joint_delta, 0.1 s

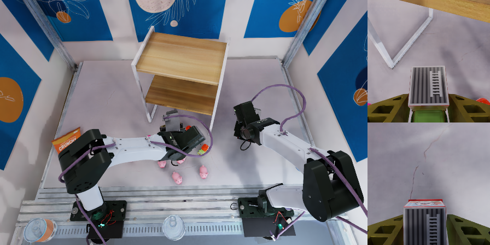R joints 18 76 41 -31 18 34, 288 -269 71, 45 -17 -88, -34 -94 1, 31. L joints -61 103 63 -24 -56 -60, 300 41 112, 84 18 -52, 21 -98 -1, 31. Camera -110 -11 850, 50 0 -87, -2 -100 -1

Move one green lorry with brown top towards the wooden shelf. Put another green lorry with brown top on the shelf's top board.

R527489513468515534494 L503441567408523554495
